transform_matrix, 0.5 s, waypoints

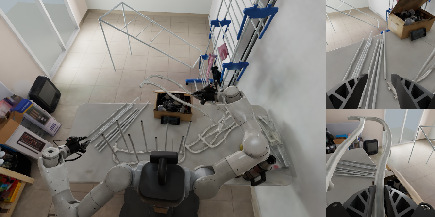R 531 -176 485, 39 79 -48, 90 -43 4, 14. L 255 507 307, 72 -39 -57, -48 -88 -1, 36. Camera -193 -2 1379, 56 2 -83, 6 -100 1
right matrix: 0.174 0.904 0.390 0.531 0.445 -0.425 0.788 -0.176 0.878 0.037 -0.476 0.485; gripper: 0.014
left matrix: 0.498 -0.484 0.720 0.255 -0.283 -0.875 -0.393 0.507 0.820 -0.008 -0.573 0.307; gripper: 0.036

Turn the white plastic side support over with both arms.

right matrix: 0.022 0.999 0.030 0.492 0.583 -0.037 0.812 -0.065 0.812 0.000 -0.583 0.531; gripper: 0.000
left matrix: 0.498 -0.484 0.720 0.255 -0.283 -0.875 -0.393 0.507 0.820 -0.008 -0.572 0.307
